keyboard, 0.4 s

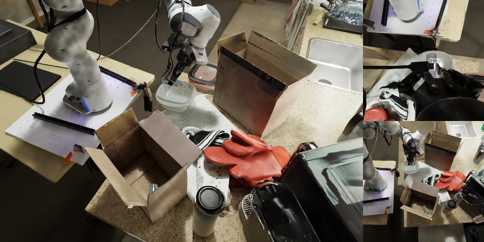R -44 689 806, -47 88 -4, 24 17 96, 32. Camera 845, 0 77 64, 100 0 0

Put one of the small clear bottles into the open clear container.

> d2 f51 s3 x32
